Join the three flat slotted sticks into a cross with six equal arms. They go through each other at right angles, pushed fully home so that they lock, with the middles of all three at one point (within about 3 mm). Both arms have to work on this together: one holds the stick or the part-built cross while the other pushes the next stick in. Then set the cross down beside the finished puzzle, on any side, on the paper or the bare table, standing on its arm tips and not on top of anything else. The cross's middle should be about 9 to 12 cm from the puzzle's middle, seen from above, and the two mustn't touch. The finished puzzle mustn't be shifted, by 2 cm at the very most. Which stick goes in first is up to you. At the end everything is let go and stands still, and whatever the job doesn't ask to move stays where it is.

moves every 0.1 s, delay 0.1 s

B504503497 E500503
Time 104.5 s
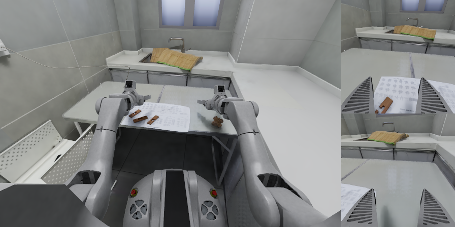C536 R560613438498545589600502501119e552588282 L454606441503541591600498497119e439588284 E500536

B508506494
B511509491
B515512490
B517514489
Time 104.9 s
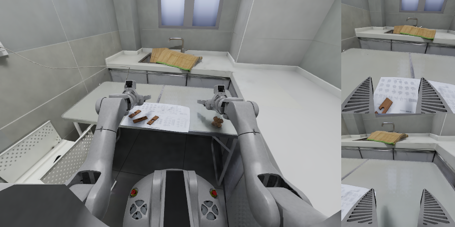C536 R559612440499545589600502500119e550588284 L453606443504541591600498497119e437588286 E500536

B517514490
B518514490
B518514490
B518514489
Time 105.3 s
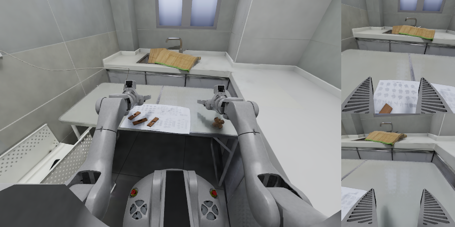C536 R560614440498545589600502501119e552589284 L454607442503541591600498497119e439589285 E500536

B518515489
B518515489
B517515489
B517515490
